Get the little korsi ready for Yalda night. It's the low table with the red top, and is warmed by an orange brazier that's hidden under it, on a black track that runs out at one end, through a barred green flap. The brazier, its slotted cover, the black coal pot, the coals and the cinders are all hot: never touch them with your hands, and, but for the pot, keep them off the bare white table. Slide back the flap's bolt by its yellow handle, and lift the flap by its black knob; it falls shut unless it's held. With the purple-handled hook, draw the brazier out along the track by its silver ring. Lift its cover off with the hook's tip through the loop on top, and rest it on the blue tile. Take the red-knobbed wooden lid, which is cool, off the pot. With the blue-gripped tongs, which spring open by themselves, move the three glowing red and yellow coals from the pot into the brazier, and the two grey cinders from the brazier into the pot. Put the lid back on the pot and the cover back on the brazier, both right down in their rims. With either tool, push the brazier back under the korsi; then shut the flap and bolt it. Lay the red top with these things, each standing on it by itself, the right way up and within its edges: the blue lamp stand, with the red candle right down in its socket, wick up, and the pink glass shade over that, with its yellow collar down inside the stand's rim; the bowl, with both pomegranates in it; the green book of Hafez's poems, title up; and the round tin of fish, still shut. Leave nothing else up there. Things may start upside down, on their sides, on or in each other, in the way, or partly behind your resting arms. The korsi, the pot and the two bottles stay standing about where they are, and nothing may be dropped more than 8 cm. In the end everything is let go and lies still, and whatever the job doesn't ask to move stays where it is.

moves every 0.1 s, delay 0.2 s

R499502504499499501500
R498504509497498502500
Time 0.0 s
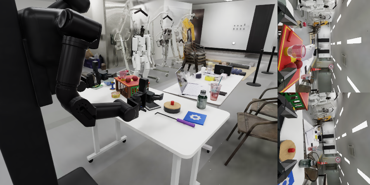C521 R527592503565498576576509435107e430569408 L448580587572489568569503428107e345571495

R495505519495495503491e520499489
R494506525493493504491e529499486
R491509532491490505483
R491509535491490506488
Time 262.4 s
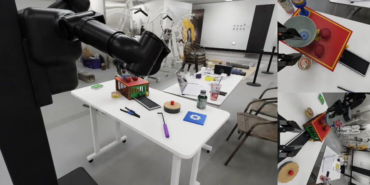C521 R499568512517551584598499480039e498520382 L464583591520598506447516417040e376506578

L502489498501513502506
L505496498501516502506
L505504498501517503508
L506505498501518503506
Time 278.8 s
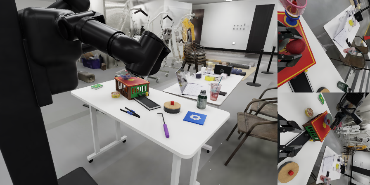C521 R499568512517551584598499480039e498520382 L490579598562574526527511404044e378535567

L482500504493482502490
L479500504494482503490
L476501501493483504490
L474502498492483506490
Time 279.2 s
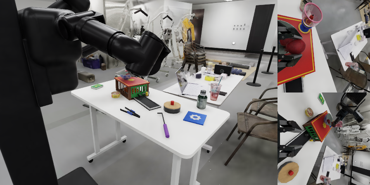C521 R499568512517551584598499480039e498520382 L483578600552578534548507412044e381541563

L474502498492483508490e507505494
L475502497491484508490e503499500
L476501506493486511490
L482498507492487512490
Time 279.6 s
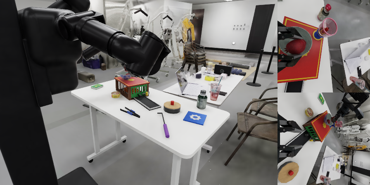C521 R499568512517551584598499480039e498520382 L470578600531588536568506427044e384541561

L490499508493489511490
L486503516497491513490
L491511510498494509490
L495513508499496505490
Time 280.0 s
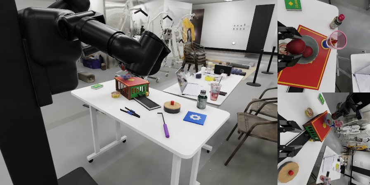C521 R499568512517551584598499480039e498520382 L466579603513594530577509437044e384534566

L497515502499498503490e499490505
L500512500e497489507
L497509503
L499508501
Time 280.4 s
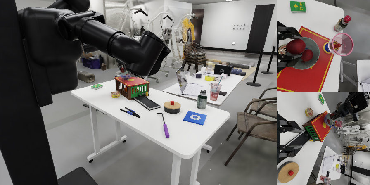C521 R499568512517551584598499480039e498520382 L465584604509595529578511439044e384530568

L499508501
L499509500
L499508500e497493504
L499507500e497492505
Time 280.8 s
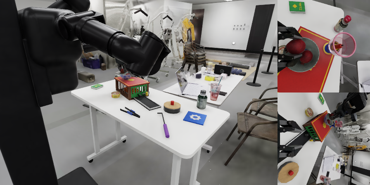C521 R499568512517551584598499480039e498520382 L465586604509595530578512439044e384528569

L498503503501500501514
L500501501500500500511
L500501500500500500509
hold
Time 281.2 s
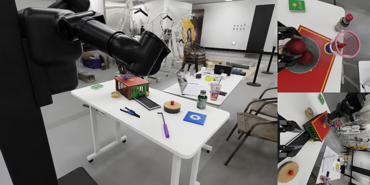C521 R499568512517551584598499480039e498520382 L465587604509595529578511439052e383527570

hold
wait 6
L499495499
L499490497
L498483494
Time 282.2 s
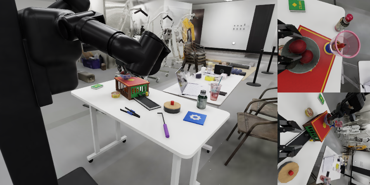C521 R499568512517551584598499480039e498520382 L465587604509595530578512439053e382527570

L498478492501500498500
L495481488504501495510e473495509
L492487484507502493510e463496510
L487502482510504491519
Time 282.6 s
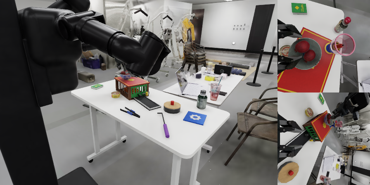C521 R499568512517551584598499480039e498520382 L464580601512594531579510439056e377527571

L487514479512505487514
L484525477512505487521
L484529476511505487515
L489521483506503493509
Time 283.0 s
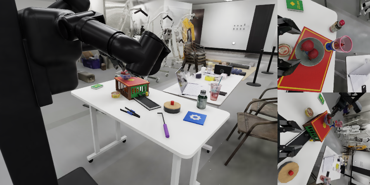C521 R499568512517551584598499480039e498520382 L459584594533581548577507436081e359531572

L488524483505503494513
L491524485509503489511
L487529482506503493508
L487531481505503494510
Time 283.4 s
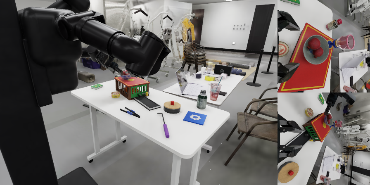C521 R499568512517551584598499480039e498520382 L456590590545571555575504434095e348536568

L489530485508502491508
L487534482507502493506
L487536483506503493500
L489535485507503492500
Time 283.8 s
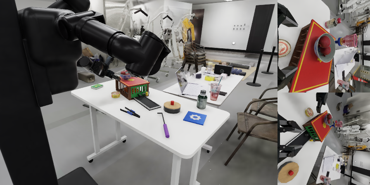C521 R499568512517551584598499480039e498520382 L452602583556556560572502431104e340543561

L487539484506502494500
L492527488503501496500
L493521491503501497500
L496518494504501496500
